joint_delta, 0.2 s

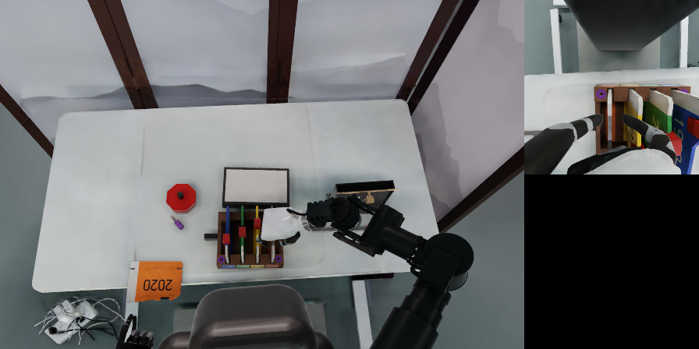R joints 83 -35 -3 88 -103 11 30, 329 -63 161, -24 0 -97, -1 100 0, 21, tips -29 133 182, -35 170 191, -34 130 137, -57 132 135, -75 133 133. L joints 19 58 -19 -113 -57 -22 -32, 167 315 34, 99 16 0, 0 0 -100, 29, tips 48 127 182, 54 172 190, 48 129 136, 70 131 131, 89 132 128. Camera 1 -12 1275, 43 -2 -90, -1 -100 2

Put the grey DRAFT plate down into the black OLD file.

R495504496493499494502499t500500500i500499500 L500500500500500500500505t500501500i500499500l500500500
